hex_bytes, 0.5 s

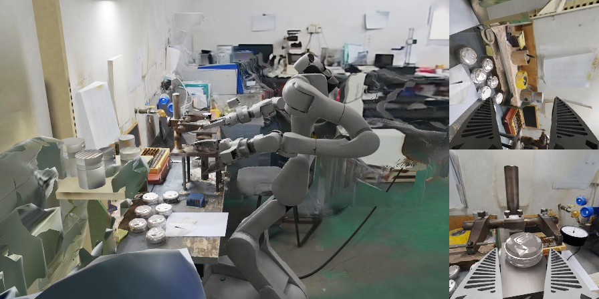R -88 616 2071, -91 34 25, 26 0 97, 96. L -104 612 1567, -86 35 37, -32 -94 16, 119. Camera 974, 0 34 94, 100 0 0

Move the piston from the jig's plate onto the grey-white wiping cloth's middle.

7FE80386E800800800307800800800800800800017
